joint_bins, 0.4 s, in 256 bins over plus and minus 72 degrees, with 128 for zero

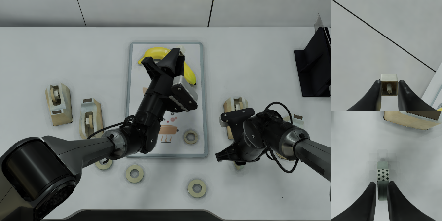R joints 28 100 -48 -1 43 11, 245 -184 50, 0 0 -100, 28 -96 0, 11. L joints -45 117 -61 -30 -55 73, 442 -19 212, 93 -37 -1, -22 -53 -82, 17. Camera 5 1 875, 41 1 -91, 1 -100 0

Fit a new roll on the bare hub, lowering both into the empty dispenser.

121 136 105 156 141 89 0 128 128 128 128 128 128 0
